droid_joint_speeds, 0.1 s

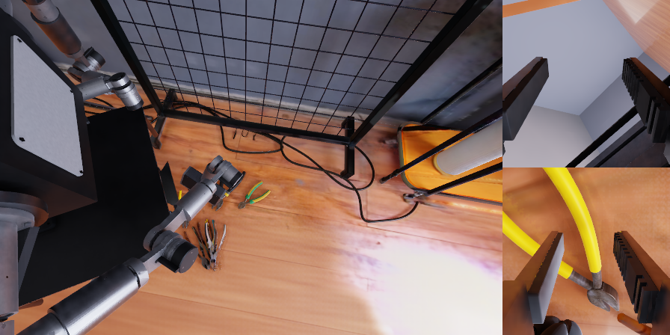R joints 134 -110 -127 -23 26 91 -8, 209 -61 38, -41 -3 -91, 59 -77 -24, 29. L joints -84 -78 -42 121 -103 -125 28, -150 205 450, -100 -5 -5, 7 -75 -66, 44. Camera 317 -353 991, 16 34 -93, 93 -36 3

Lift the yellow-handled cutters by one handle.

[0.00, -0.02, -0.01, 0.11, 0.00, -0.12, -0.03, 0.69, 0.00, 0.00, 0.00, 0.00, 0.00, 0.00, 0.00, 0.54]
